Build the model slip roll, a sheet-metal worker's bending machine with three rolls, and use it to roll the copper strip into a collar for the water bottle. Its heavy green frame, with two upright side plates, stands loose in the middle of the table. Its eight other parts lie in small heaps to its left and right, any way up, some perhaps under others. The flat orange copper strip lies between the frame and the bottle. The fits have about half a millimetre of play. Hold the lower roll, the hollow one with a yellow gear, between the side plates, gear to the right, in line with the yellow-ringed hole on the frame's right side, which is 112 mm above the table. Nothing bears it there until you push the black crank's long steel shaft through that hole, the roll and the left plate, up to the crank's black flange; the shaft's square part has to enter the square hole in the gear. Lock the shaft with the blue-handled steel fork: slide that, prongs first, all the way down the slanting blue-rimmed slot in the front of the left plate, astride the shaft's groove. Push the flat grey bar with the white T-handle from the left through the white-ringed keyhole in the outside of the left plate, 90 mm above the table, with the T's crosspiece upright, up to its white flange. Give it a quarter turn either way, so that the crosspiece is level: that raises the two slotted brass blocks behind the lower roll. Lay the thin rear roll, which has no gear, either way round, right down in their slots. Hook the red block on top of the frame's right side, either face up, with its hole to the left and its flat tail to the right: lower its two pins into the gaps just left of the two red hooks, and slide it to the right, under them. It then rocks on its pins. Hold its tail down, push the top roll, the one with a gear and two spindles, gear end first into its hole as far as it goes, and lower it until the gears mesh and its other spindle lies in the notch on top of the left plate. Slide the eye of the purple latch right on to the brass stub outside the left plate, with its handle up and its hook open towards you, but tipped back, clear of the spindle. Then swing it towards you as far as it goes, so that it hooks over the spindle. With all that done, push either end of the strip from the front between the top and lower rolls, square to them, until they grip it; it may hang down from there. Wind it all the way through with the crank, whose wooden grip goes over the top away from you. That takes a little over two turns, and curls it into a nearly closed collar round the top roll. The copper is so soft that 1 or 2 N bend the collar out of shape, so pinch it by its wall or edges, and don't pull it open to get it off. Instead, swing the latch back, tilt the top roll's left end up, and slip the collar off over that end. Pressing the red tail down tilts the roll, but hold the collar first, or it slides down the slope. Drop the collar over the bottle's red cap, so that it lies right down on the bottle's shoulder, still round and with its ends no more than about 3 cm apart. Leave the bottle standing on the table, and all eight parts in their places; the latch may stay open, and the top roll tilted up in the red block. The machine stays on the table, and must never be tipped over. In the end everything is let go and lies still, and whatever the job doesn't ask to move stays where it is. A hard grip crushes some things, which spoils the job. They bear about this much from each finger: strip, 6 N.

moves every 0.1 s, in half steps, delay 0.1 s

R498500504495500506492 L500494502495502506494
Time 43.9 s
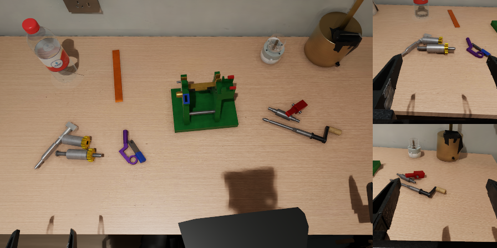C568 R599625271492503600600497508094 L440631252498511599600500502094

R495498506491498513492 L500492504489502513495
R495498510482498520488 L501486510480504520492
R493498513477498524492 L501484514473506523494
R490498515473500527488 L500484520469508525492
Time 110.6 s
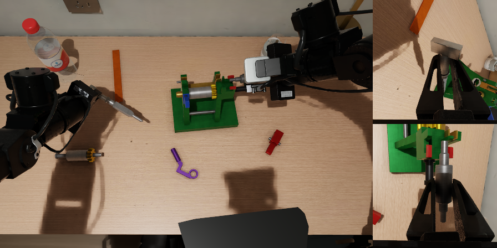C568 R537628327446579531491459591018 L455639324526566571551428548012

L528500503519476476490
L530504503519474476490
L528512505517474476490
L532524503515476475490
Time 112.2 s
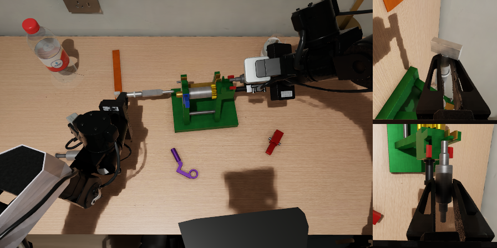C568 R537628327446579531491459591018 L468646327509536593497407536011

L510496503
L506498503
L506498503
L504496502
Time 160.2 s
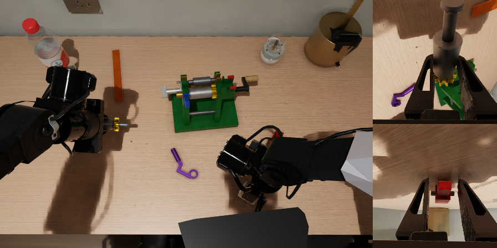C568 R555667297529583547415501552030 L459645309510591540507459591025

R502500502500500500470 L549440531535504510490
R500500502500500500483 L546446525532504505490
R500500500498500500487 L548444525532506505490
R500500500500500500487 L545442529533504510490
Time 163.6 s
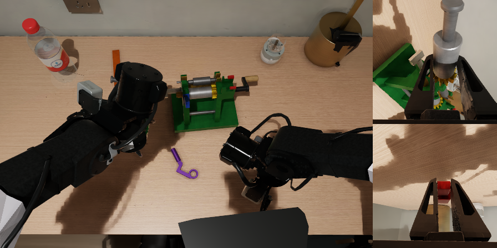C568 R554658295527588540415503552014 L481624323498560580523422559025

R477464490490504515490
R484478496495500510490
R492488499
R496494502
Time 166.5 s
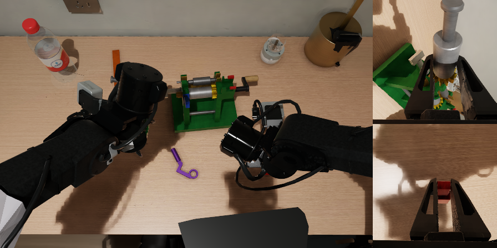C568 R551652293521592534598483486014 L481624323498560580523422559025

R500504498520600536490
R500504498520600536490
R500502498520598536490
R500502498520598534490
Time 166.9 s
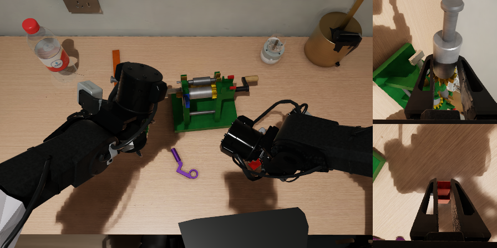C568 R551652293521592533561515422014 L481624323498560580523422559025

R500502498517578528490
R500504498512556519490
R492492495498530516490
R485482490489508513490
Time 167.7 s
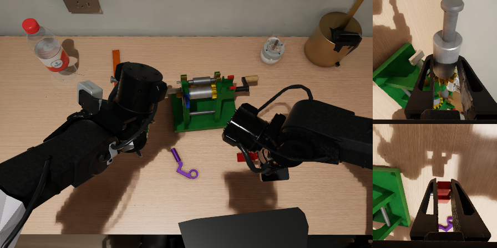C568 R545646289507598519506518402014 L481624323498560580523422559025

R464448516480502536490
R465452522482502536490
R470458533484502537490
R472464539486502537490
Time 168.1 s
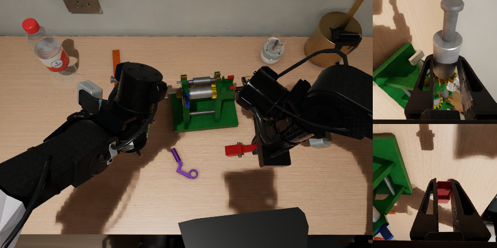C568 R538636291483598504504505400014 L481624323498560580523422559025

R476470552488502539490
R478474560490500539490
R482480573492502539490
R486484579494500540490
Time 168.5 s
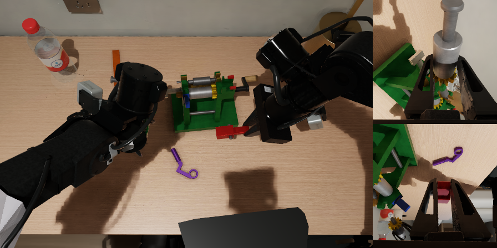C568 R533629299457590495505497400014 L481624323498560580523422559025

R493488584498500540490
R497490586500500540490
R502496559499502524490
R506498553498506520490
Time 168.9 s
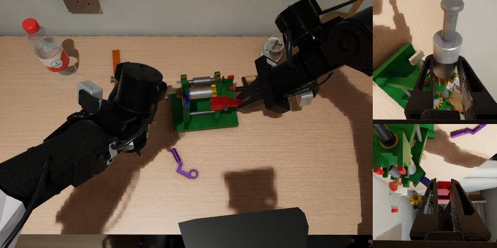C568 R531627313436576492508496400014 L481624323498560580523422559025

R503494549497504524490
R506496553497504524490
R506500539499504514490
R505502531503500512490
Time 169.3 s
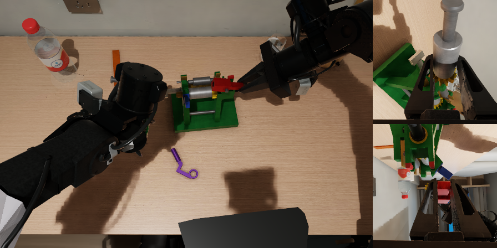C568 R531626321426567492506495400014 L481624323498560580523422559025

R503498526507496513490
R507498529509496513490
R506500521505498509490
R503508512
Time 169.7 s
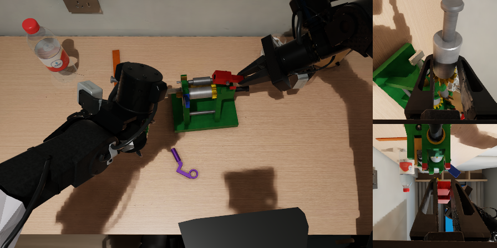C568 R531626325422562492509499400014 L481624323498560580523422559025

R501510508
R501514506
R502516504500500504490
R502512504
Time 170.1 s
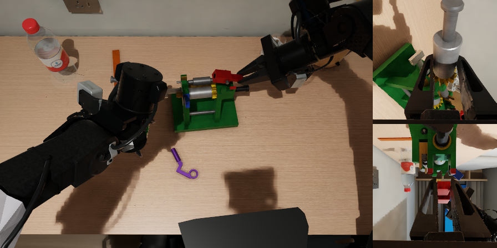C568 R531628326421561493509500400014 L481624323498560580523422559025

R504506502
R504500504
R504496504
R502496504
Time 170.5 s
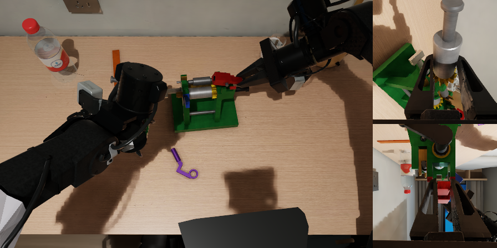C568 R531630326421561492509499400014 L481624323498560580523422559025

R502496504
R502498502
hold
hold
hold
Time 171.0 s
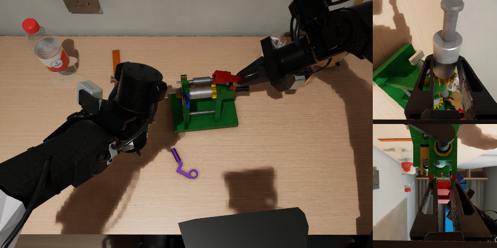C568 R532630326420560492509500400014 L481624323498560580523422559025

hold
R502506500502500500490
R506510501502502498490
R506510499
R504510498
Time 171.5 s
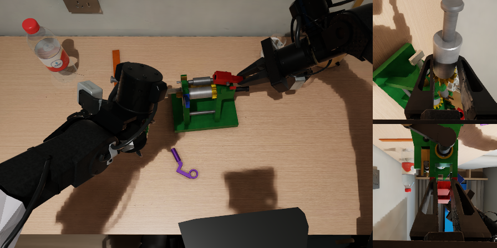C568 R532630326420560493509501400014 L481624323498560580523422559025

R502514500
R500516500
R502518500
R502518500498502498490
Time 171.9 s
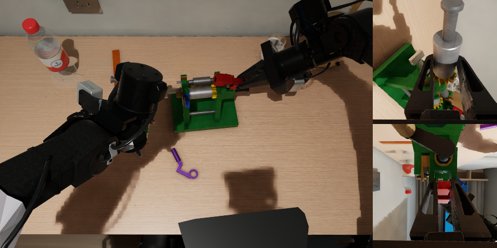C568 R532633326420560494509501400014 L481624323498560580523422559025

R502516500
R500516500
R500520498498500496490
R500516498
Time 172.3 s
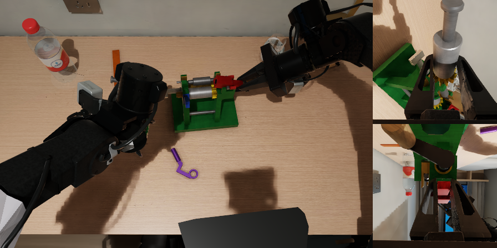C568 R533635326421560494508501400014 L481624323498560580523422559025

R498516498
R498518498
R498514500
R500510500
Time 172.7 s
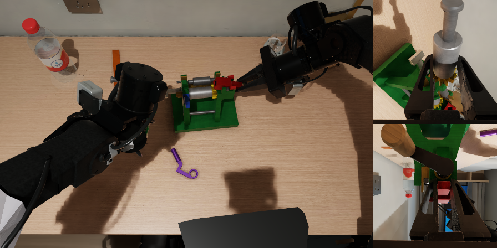C568 R533636326421561494508501400014 L481624323498560580523422559025

R506512501
R510514499
R512514501
R514512499496502496490
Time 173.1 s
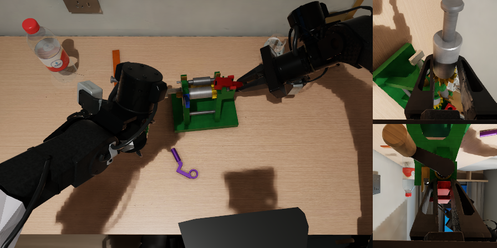C568 R533636326420560494509502400014 L481624323498560580523422559025

R516510500496502496490
R512510499
R508510499
R504510498
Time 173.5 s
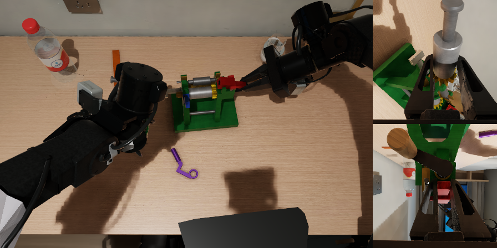C568 R535636327420560494508502400014 L481624323498560580523422559025

R504510498
R504512498
R504510498
R504510498
R504510498
R504508498
R500504498 L516484502
R498500498498498500490 L532468501
L558462504500498498490
L572472506
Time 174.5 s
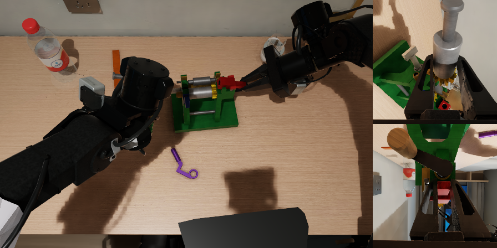C568 R535636327421561494509501400014 L484619323498559580523422558025

L564488505
L560520504
L554540504496500504490
L554546504496500504490
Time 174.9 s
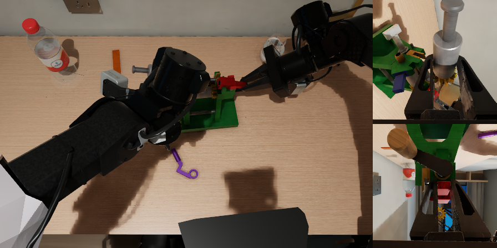C568 R535636327421561494509501400014 L495617324498559581522422558025

L538536504
L530530503
L524524503
L524522501
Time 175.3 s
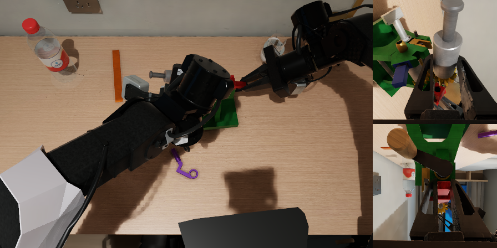C568 R535636327421560494509501400014 L501622324497560580523423559025

L520520500
L518514502
L518510502
L516510502
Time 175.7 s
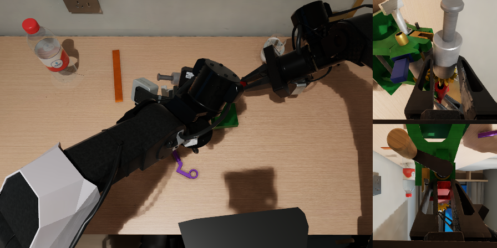C568 R535636327421560493509501400014 L505624324497560580523423559025

L516512502
L516514502
L510510501
L506508501
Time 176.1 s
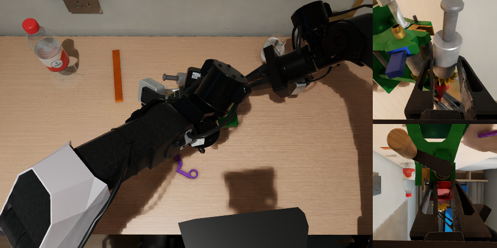C568 R535636327421560493509501400014 L507625325497560580523423559025

L502506500
L500504500
L500504500
L500504500
L500504500
hold
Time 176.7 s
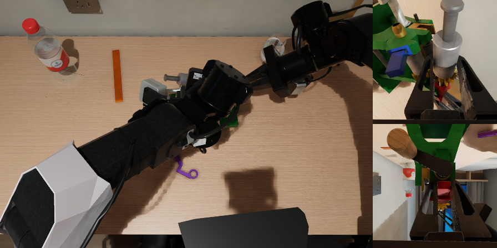C568 R535636327421560493509501400014 L508626325497561580523423559025

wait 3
L506504501
L510506499498498500490
L510506499
L510504501
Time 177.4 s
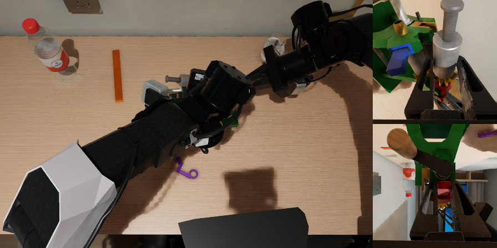C568 R535636327421560493509501400014 L509627325496561579522423560025

L510504501
L510504501
L510504501
L514506501
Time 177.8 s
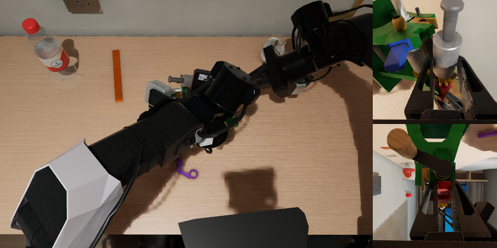C568 R535636327421560493509501400014 L510627325496561579522423560025

L516506502
L518508500
L518508500
L516508502
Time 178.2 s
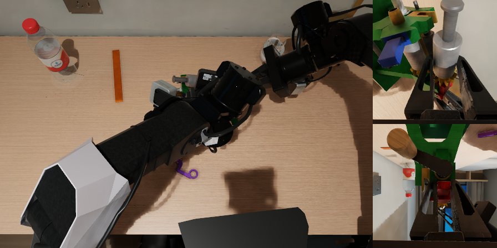C568 R535636327421560493509501400014 L512628325496561579522423560025

L516508502498502500490
L516508502
L514508501
L510506499
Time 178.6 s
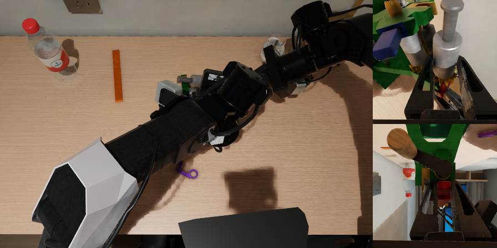C568 R535636327421560493509501400014 L514629326496561579522424561025

L508504501
L508504501
L508504501
L508504501
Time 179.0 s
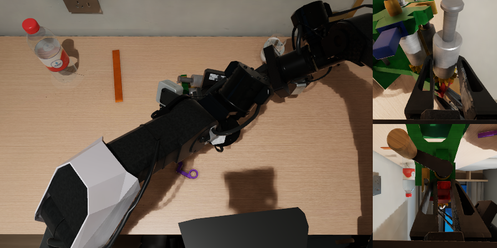C568 R535636327421560493509501400014 L515629326495561579522424561025

L508504501
L506504501
L508506499
L508504501500502498514
L506504501500502498510
L506504499500502498508
L496504498
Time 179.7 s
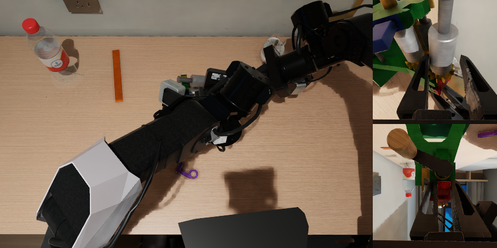C568 R535636327421560493509501400014 L516629326497561579521423560034

L494502499
L496500500
L496486483
L495470467500498502500
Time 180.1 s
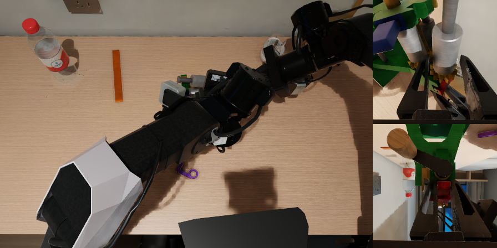C568 R535636327421560493509501400014 L516629326497561579522423560034

L493468457493504505505
L489466455489512507500
R500498500501500490507 L484474460483518506507
R500496500502500482500 L480478466479522506505
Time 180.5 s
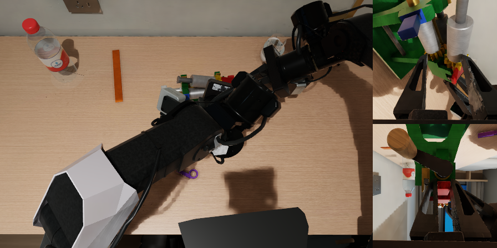C568 R535636327421561493509501400014 L515629318496567574530430565039

R500492500503502472500 L475484469477524508507
R500490500503500468500 L471488473477524508505
R500490500503500472500 L469496475477522508508
R498492500502500478500 L468500477477522508506
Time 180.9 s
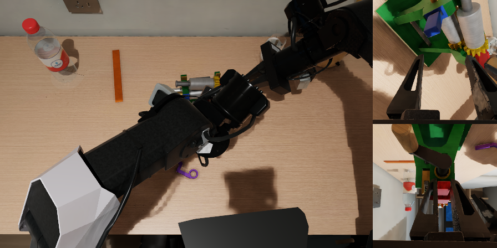C568 R535635327433574495509501400014 L512630311503580560547445569047

R498488500501500486500 L470506477477522510508
R498486500501500492500 L472512477477522510505
R498488500 L472520475475522509500
R496488500 L472526475475522509500
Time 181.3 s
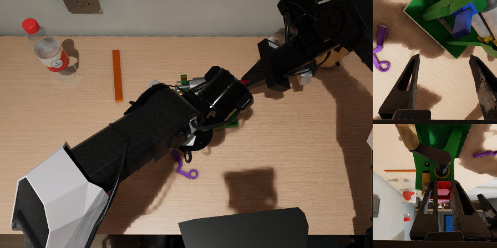C568 R536634327441580495509500400014 L508634305506590544563462568055

R496490500502500502514 L472536475475524511500
R498490500502500502512 L472542475475524511500
R496490504504500502507 L473552473472522513500
R493486507506502505500 L474554475474520513500
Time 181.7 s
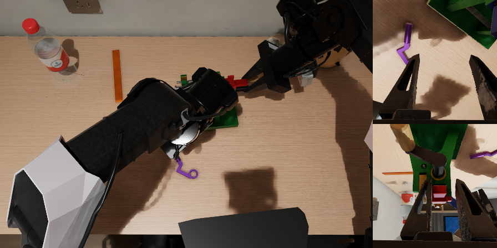C568 R536635326442581493509498400025 L504641300506596527577478560055

R495488506 L482542484481514510500
R496490504 L485536488485510508500
R498494500 L487532489487510507500
L487532489487510507500
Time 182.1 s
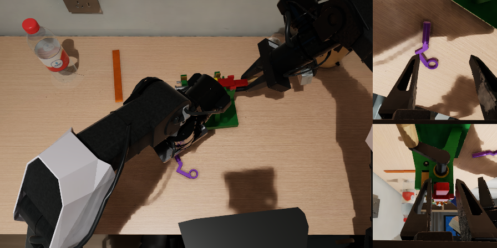C568 R536634326441581495509500400025 L501648296502599515584490554055

L489528491487508505500
L491522493492506503500
L490518495493504505500
L492516495494504503500
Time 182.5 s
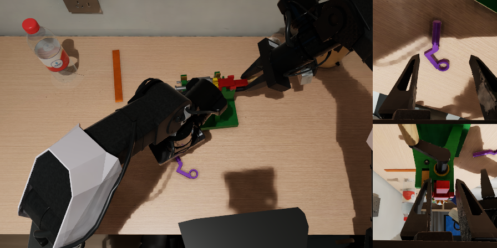C568 R535633326441580495509501400025 L499652294500600509587496549055

L494518495494506503500
L492518495494506503500
L492516495494504503500
L496510498
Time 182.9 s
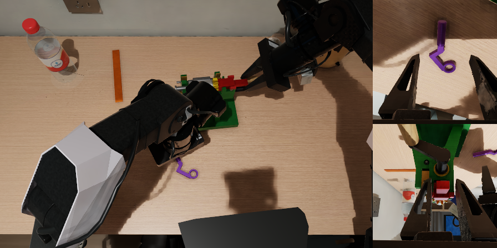C568 R535633326441580495509501400025 L498654293498600505589499546055

L498506500
L498504500
hold
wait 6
R508488501 L500520504498500500472
